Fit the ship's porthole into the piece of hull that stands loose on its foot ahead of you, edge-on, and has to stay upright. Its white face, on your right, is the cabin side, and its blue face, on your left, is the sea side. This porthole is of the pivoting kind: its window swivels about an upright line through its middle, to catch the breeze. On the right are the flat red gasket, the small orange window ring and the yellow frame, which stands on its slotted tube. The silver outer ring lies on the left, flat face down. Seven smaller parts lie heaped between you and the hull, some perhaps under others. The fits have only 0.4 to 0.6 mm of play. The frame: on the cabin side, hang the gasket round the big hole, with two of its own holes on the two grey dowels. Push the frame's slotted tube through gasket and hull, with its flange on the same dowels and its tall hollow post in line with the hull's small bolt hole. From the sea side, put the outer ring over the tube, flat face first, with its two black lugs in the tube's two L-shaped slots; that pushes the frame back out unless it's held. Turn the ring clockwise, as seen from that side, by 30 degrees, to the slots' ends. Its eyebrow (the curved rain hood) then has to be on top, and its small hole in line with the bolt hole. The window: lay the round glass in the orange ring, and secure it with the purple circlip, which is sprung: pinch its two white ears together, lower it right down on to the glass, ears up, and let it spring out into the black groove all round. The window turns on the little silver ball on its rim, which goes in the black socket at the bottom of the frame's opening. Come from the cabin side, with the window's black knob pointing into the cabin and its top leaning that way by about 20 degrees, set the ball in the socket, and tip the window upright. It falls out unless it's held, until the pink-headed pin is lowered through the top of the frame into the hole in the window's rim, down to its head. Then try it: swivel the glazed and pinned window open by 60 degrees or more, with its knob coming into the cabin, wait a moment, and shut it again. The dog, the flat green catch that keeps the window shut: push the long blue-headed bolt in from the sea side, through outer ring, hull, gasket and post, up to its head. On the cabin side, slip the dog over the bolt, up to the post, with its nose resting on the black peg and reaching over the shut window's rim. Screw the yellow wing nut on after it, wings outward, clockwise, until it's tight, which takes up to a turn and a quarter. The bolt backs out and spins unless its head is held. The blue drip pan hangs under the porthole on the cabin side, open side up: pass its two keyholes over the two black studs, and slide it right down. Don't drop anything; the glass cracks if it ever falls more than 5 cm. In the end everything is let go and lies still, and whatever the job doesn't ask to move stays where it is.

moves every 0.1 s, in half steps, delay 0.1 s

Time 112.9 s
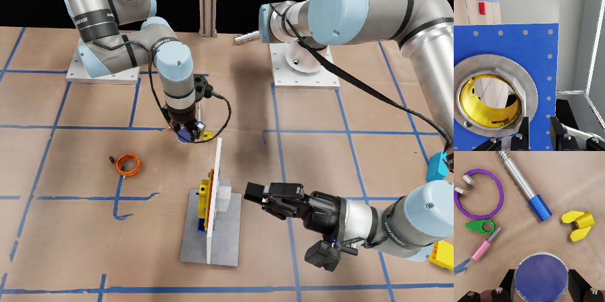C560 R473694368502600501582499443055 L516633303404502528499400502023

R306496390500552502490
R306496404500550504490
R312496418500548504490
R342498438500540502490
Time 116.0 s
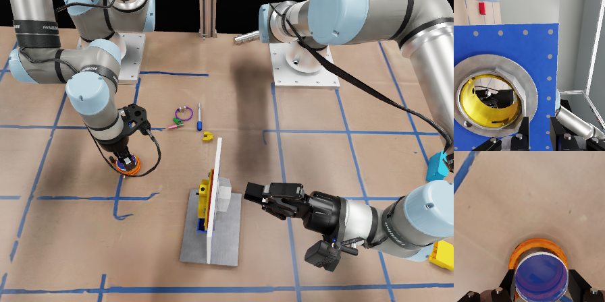C560 R437696349501600501559500419055 L516633303404502528499400502023

R500512504
R498512504
R498512502
R498510502
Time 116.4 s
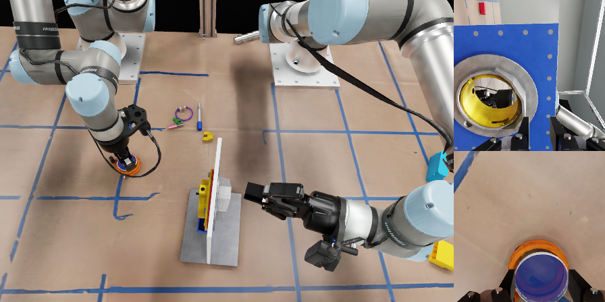C560 R437697349502600501559500419055 L516633303404502528499400502023

R498510502
R498508502
R498506504
R498504504
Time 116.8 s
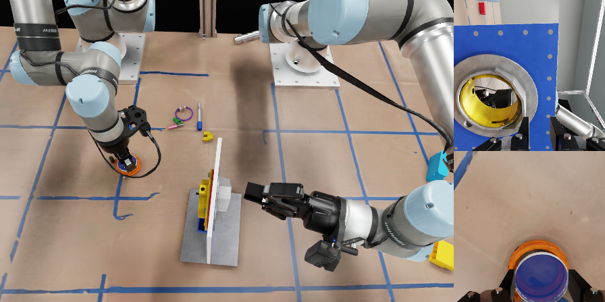C560 R437698349502600501559500419055 L516633303404502528499400502023

R498504504
R498504504
hold
hold
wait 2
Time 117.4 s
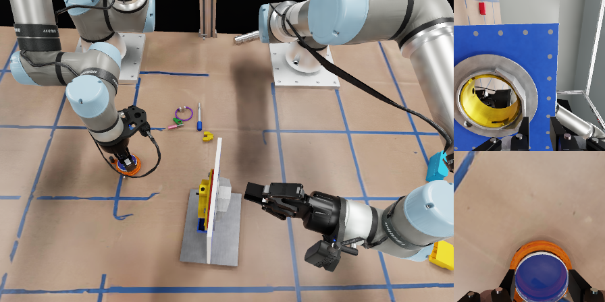C560 R437698350502600502559500419055 L516633303404502528499400502023

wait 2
R502500498
R502502498
R502504498
R500504498
R500504498
R500506500
R500504500
hold
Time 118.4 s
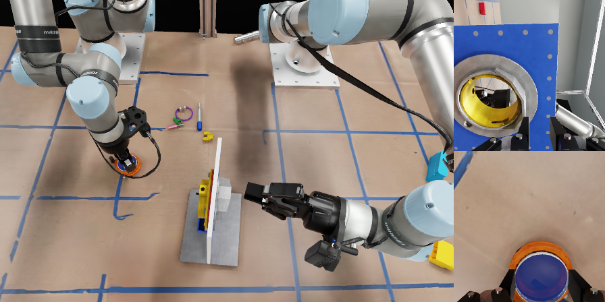C560 R437699349502600501559500419055 L516633303404502528499400502023

R500502500500500500514
R500502500500500500510
R500502502500500500510
R500502502500500500510
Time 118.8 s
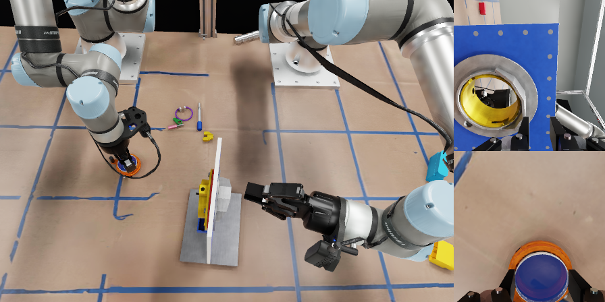C560 R437699349502600501559500419056 L516633303404502528499400502023

R500502502500500500508
hold
R500488500
R500476500
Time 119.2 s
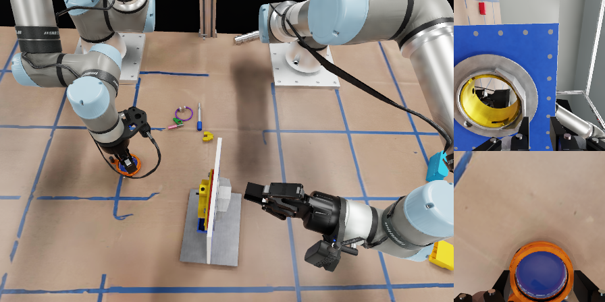C560 R437699349502600501559500419065 L516633303404502528499400502023

R500464500
R500454498
R502448498
R502446498
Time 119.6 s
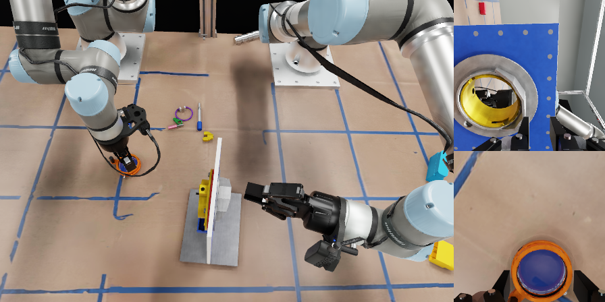C560 R437695350502600502559500419065 L516633303404502528499400502023

R502446498
R500452498
R500464498
R500476498
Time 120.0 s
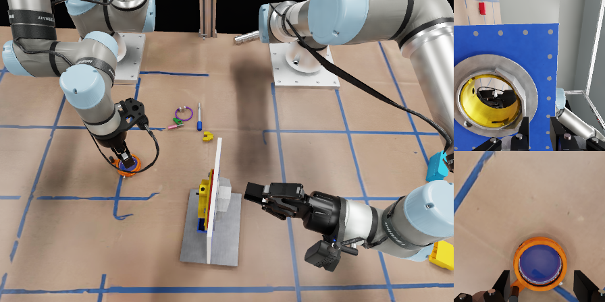C560 R437690350502600502559500419065 L516633303404502528499400502023

R500486498
R500490498
R500494498
R500496498
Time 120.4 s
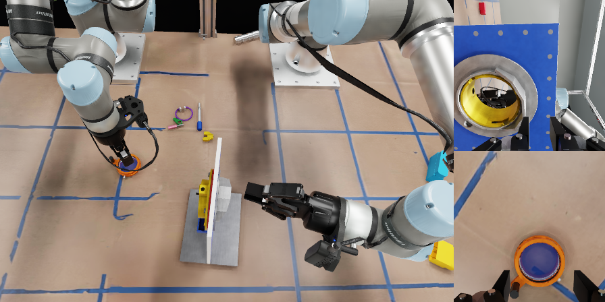C560 R437688350502600501559500419065 L516633303404502528499400502023

hold
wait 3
R510502506500494500500
R534500526500478500500
R566498558500454500500
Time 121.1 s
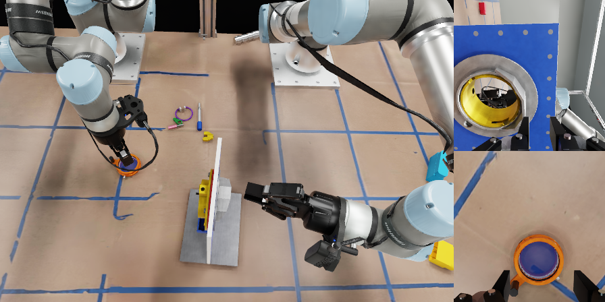C560 R437687350502600501560500420065 L516633303404502528499400502023

R602496596500426500500
R630494634500400500500
R646494670498378500500
R650494696498362502500
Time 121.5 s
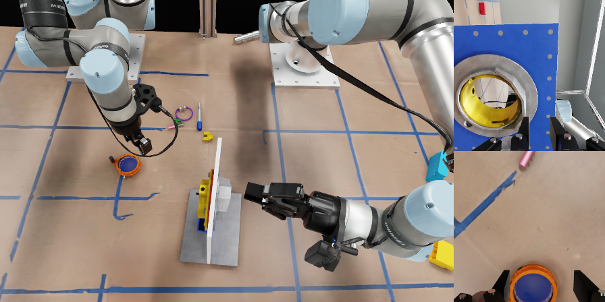C560 R450687361502600502582499443065 L516633303404502528499400502023

R640496712498356502500
R624498714498358502500
R600500704498368500500
R574502678500386500500
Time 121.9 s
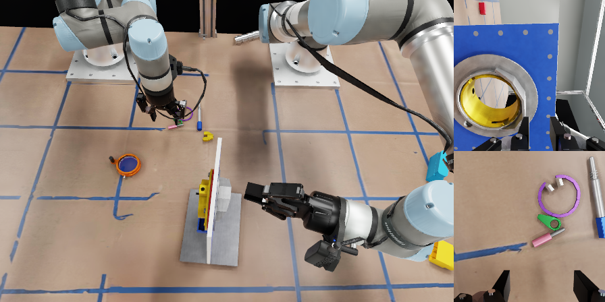C560 R467686386501600501600500499065 L516633303404502528499400502023

R550504636500414500500
R528504590500444500500
R514504554500468500500
R506502528500484500500
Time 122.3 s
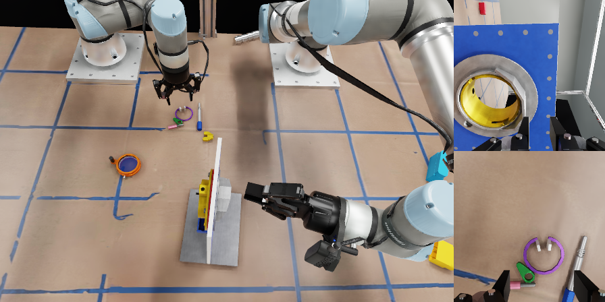C560 R473686401500600501595499532065 L516633303404502528499400502023

R502502514500492500500
R500500508
R500502504
hold
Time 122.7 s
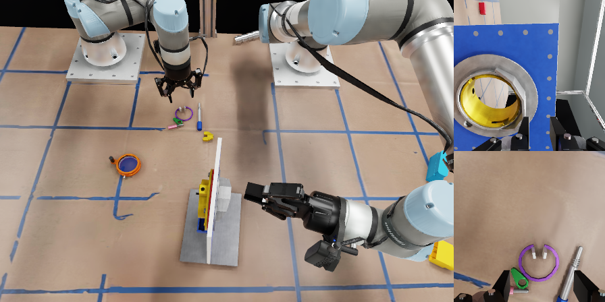C560 R473686403500600501594499535065 L516633303404502528499400502023

hold
hold
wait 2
R500512502500500500479
R500522502498500500479
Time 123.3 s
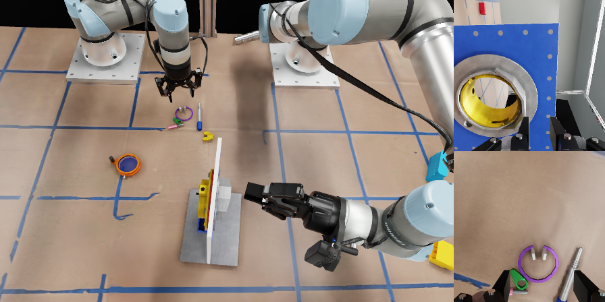C560 R473687403500600501593499536065 L516633303404502528499400502023

R500534504498502500469
R500542504496502500469
R500546504496502500481
R500548504498502500490
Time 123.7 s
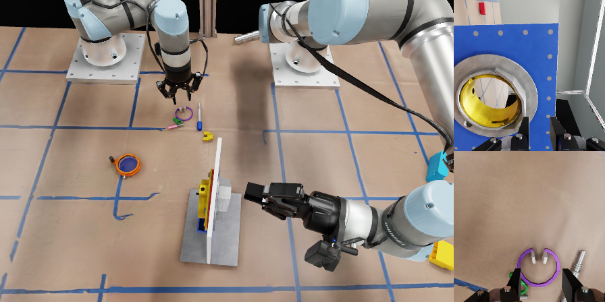C560 R473691403500600500594500535036 L516633303404502528499400502023

R500548504
R500548502
R500536502
R500530500
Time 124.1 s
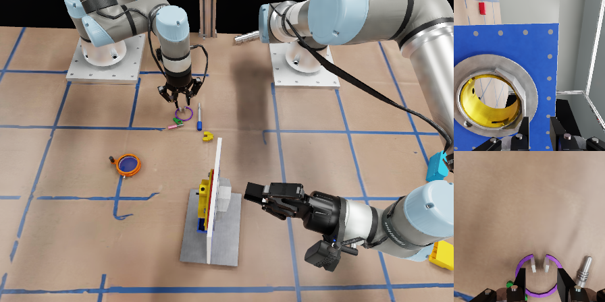C560 R473696404500600500594500535034 L516633303404502528499400502023

R500524500
R500520500
R500518500
R500512500
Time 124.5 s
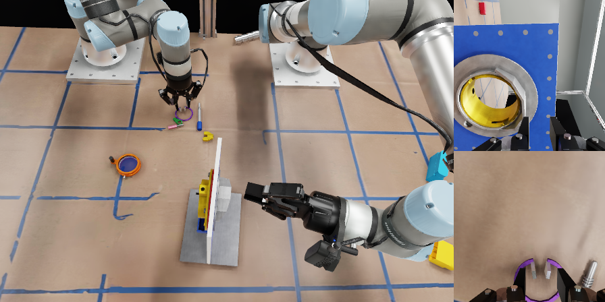C560 R473699404500600500594500535034 L516633303404502528499400502023

R500508500
R500504500
hold
R500502500500500500467
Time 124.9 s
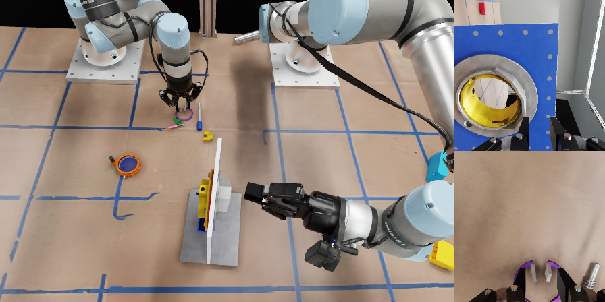C560 R473700404500600500594500535034 L516633303404502528499400502023

R500500500500500500467
R500500500500500500467
hold
R500500500500500500479
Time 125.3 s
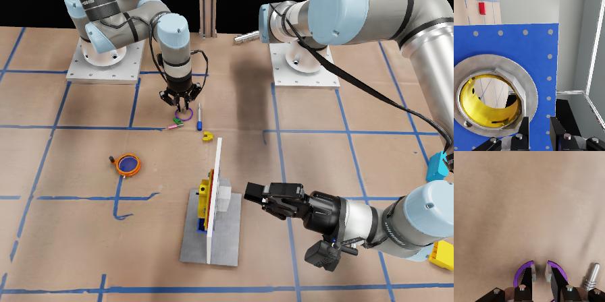C560 R473700404500600500594500535008 L516633303404502528499400502023

R500500500500500500493
R500500500500500500493
R500500500500500500493
R500494500
R500490500
R500478500
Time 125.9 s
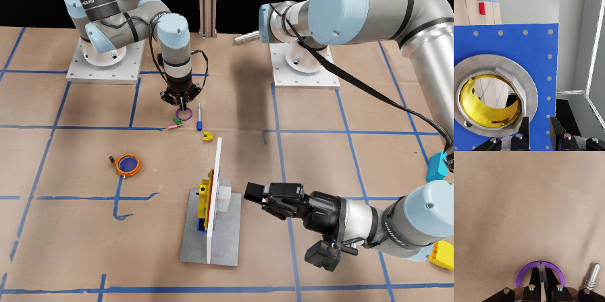C560 R473700404500600500594500535007 L516633303404502528499400502023

R500466498
R502458498
R502452498
R502450498
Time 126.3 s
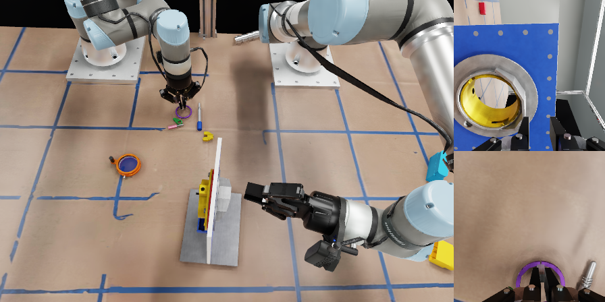C560 R473697404500600500594500535007 L516633303404502528499400502023

R502450498
R502462498
R502474498
R502484498
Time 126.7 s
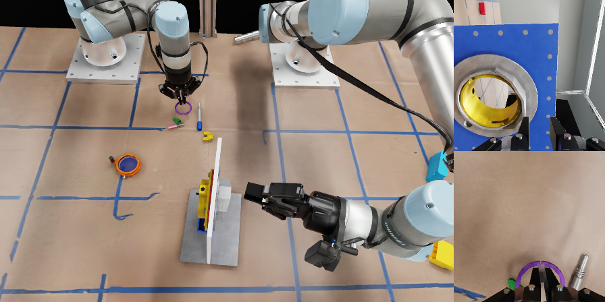C560 R473692404500600500594500535007 L516633303404502528499400502023

R502490498
R502494498
R502496498
hold
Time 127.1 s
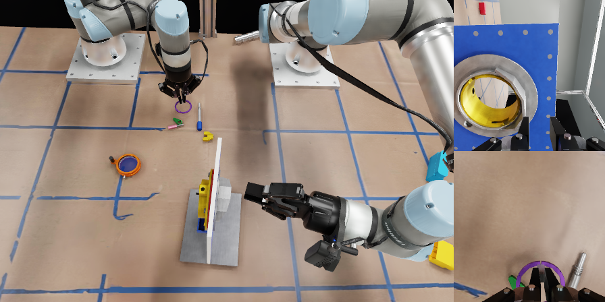C560 R473690404500600500594500535007 L516633303404502528499400502023

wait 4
R494500484500508500493
R480498444500528500493
R456494384502560502493
R422490322504594502493
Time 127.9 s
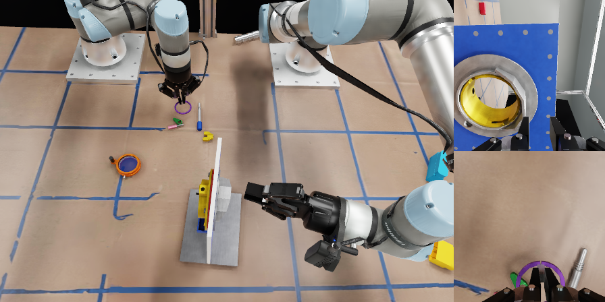C560 R472690400500600499596500529007 L516633303404502528499400502023

R384488274506622502493
R396490312504602500493
R368492302504610500493
R348492310504610500493
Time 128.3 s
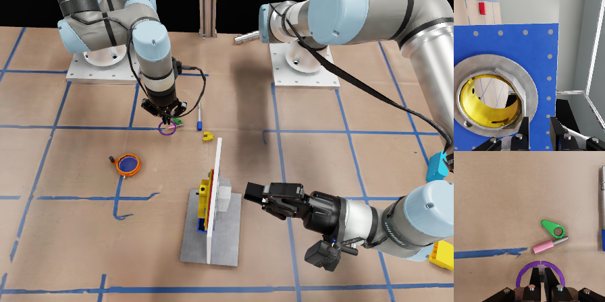C560 R461688376500600501599500484007 L516633303404502528499400502023

R338494320506608500493
R356496354504592500493
R394498400504564500493
R434500442502540500493
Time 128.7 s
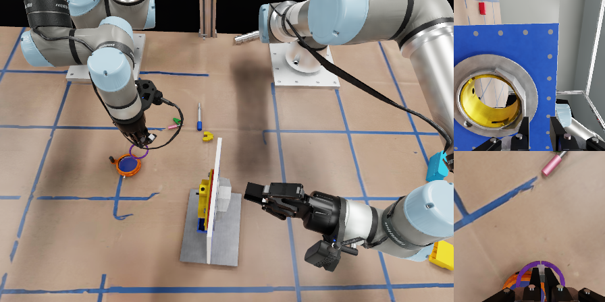C560 R443688356501600502584501446007 L516633303404502528499400502023

R464500470502520500493
R482500486502510500493
R492502494
R496502498
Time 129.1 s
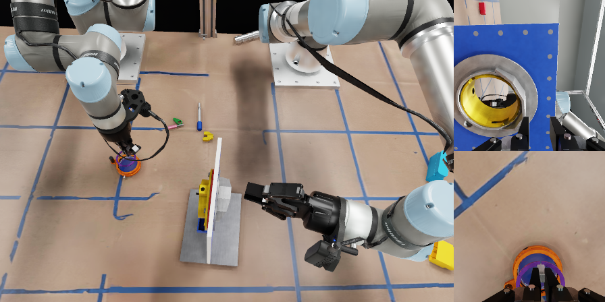C560 R439688352501600503579501439007 L516633303404502528499400502023

hold
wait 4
R502504502502500496493
R500506502506500492493
R500510502510500490493
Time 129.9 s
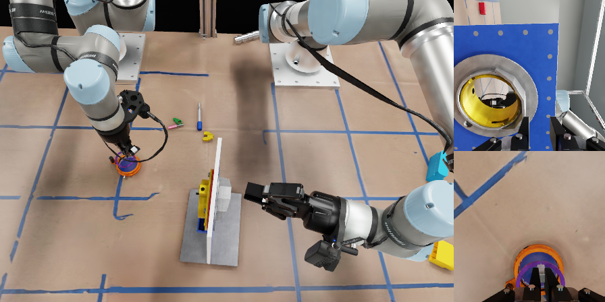C560 R439688352502600504579501438007 L516633303404502528499400502023

R500510500512500488493
R500510500512500488493
R500508500510500490493
R500508500508500490493
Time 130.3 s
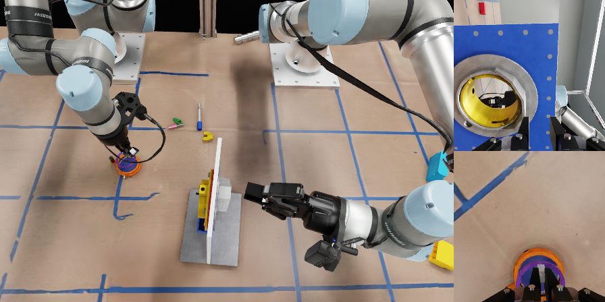C560 R439689352507599509579500438007 L516633303404502528499400502023

R500508500506500492493
R500508498506500492493
R500508498506500494493
R498508498506500494493
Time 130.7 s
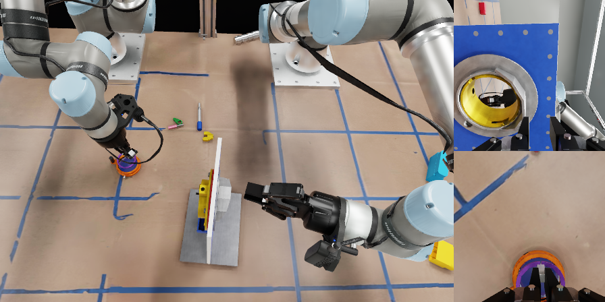C560 R439690352510599512579499438007 L516633303404502528499400502023

R498508500506500494493
R498506500504500496493
R500506500
R500506500
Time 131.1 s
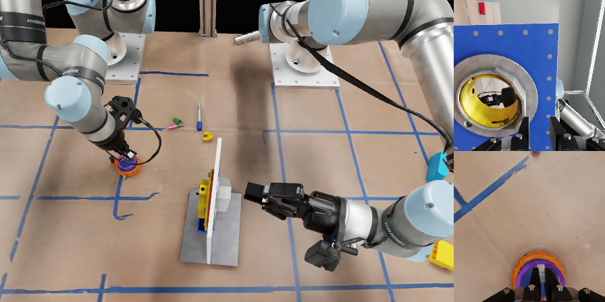C560 R439691352512598514579499438007 L516633303404502528499400502023

R500506500
R500508498
R500506498
R500506498
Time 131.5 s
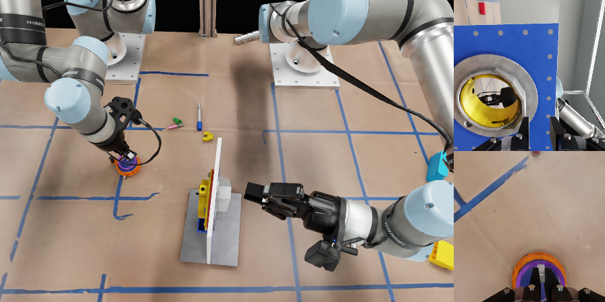C560 R439692352512598514579499438007 L516633303404502528499400502023

hold
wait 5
R500502502500504498493
R500504502
R500506500500508498493
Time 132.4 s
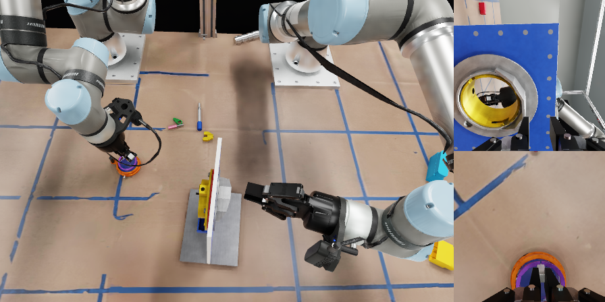C560 R439693352513598514578499438007 L516633303404502528499400502023

R498508500500506500493
R498508498
R498510498
R498510496
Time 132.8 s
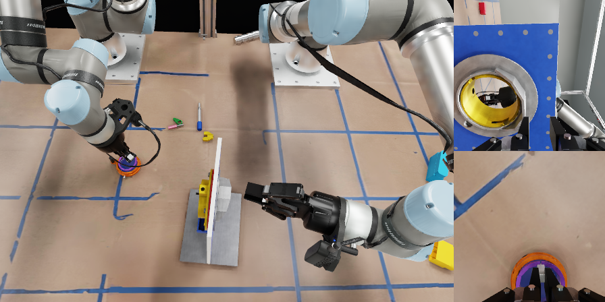C560 R439693352513598514577498436007 L516633303404502528499400502023

R498510496498502502493
R496510498496500504493
R498508498
R498508500494500506493
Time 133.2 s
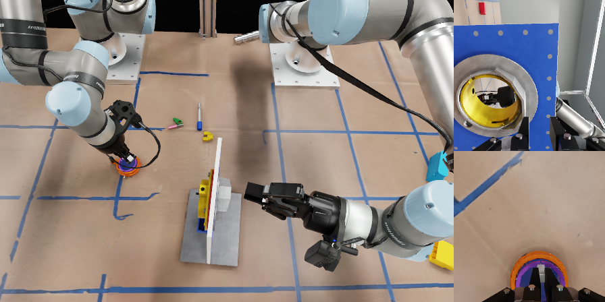C560 R439695352513598513576498435007 L516633303404502528499400502023

R500508500492500508493
R500506500492500506493
R500506500490500508493
R500504500490500508493
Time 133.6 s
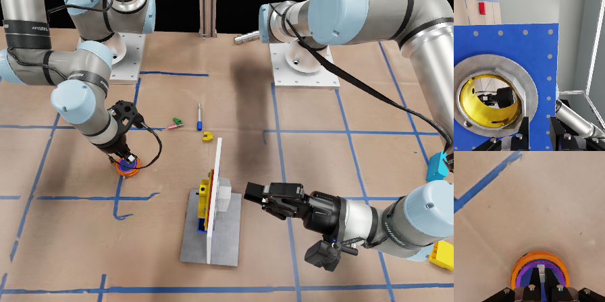C560 R439696352510599510576498435007 L516633303404502528499400502023

R500504500492500508493
R502504500490500508493
R502504502490500510493
R502504502492500508493
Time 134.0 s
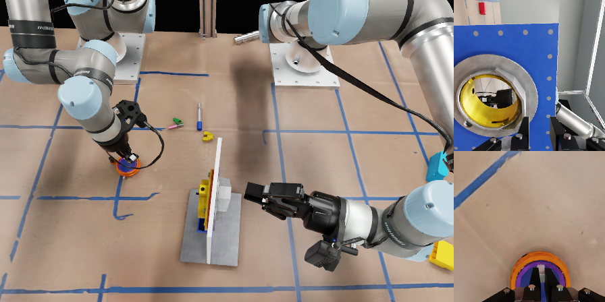C560 R439697352507600506576498435007 L516633303404502528499400502023

R502502502492500508493
R502504502492500508493
R502504502492500508493
R502502502494500506493
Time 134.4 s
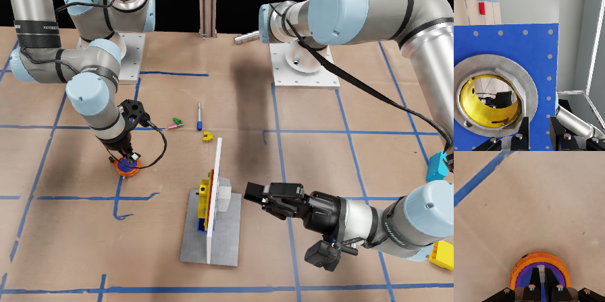C560 R439697352504600502576499435007 L516633303404502528499400502023

hold
hold
hold
hold
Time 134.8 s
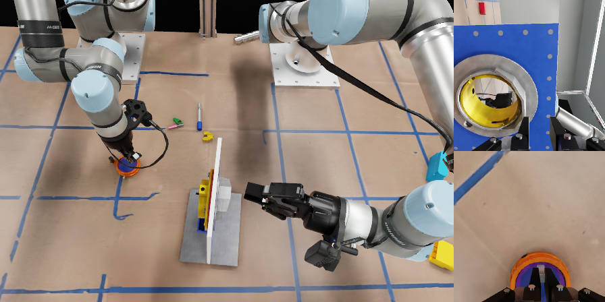C560 R439697352502600500576499435007 L516633303404502528499400502023

hold
hold
R500502502500498500521
R500500502500498500521
R500500502500498500521
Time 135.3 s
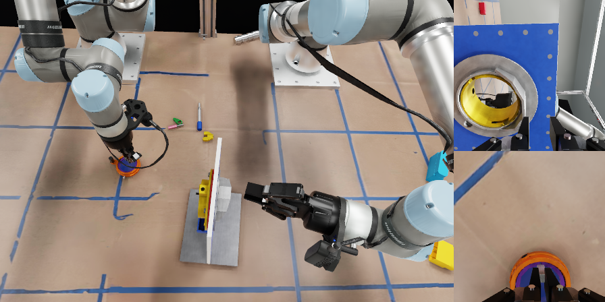C560 R439697352502600500576499435007 L516633303404502528499400502023

R500500502500500500521
R500500500500500500512
hold
R500488500
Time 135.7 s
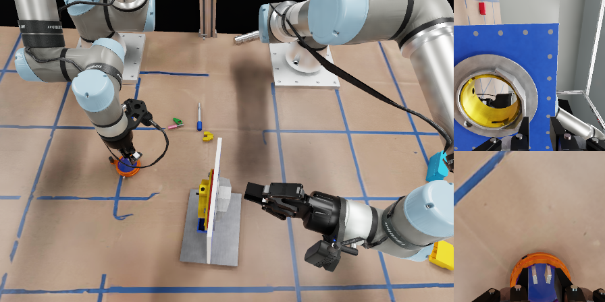C560 R439697352502600500576499436028 L516633303404502528499400502023

R500476500
R500464500
R500454498
R500450496
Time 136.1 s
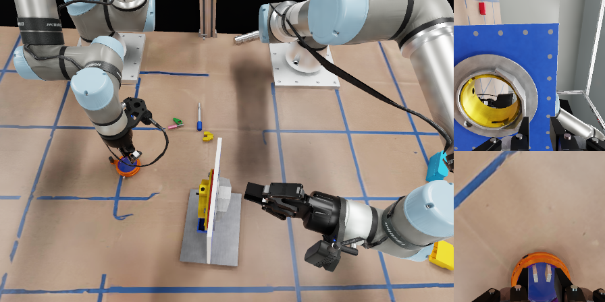C560 R439695352502600501576499436028 L516633303404502528499400502023

R500448496
R500446498
R500458498
R500458498
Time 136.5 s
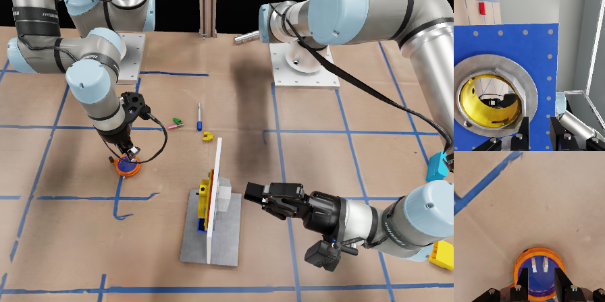C560 R439689352502600501576499436028 L516633303404502528499400502023

R500458498
R500454498
R500450498
R500448498
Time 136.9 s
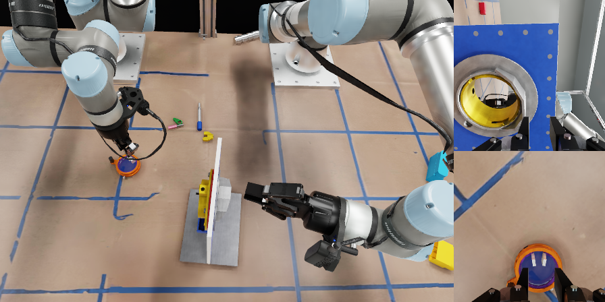C560 R439684352502600501576499436028 L516633303404502528499400502023

R500448498
R500448498
R500458498
R500470498
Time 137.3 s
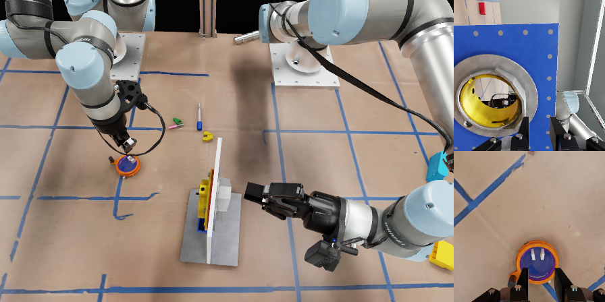C560 R439679352502600501576499436028 L516633303404502528499400502023

R502480498
R502488498
R502492498
R500496498
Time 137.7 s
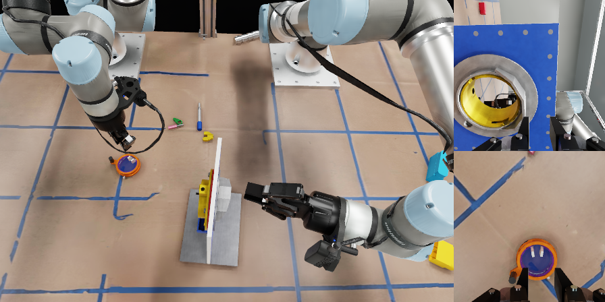C560 R439676352502600501576499435028 L516633303404502528499400502023

hold
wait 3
R494500490498506498500
R476492464492522494500
R444482424484546486500
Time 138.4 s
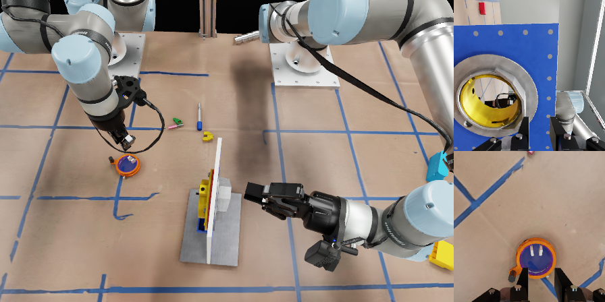C560 R439676351502600500576498435028 L516633303404502528499400502023

R404468380474574478500
R356452340464600470500
R306434316456620464500
R334444352464598470500
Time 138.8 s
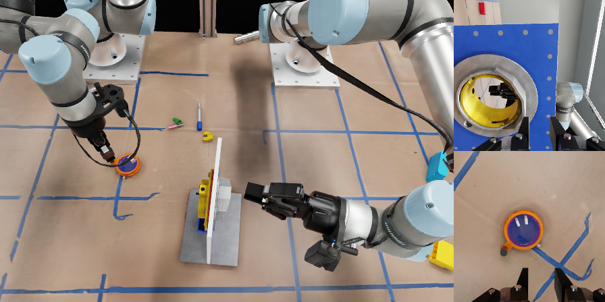C560 R427672336510599486550483415028 L516633303404502528499400502023

R298430352460604466500
R266416360456608462500
R308430392464586470500
R276418400460592468500
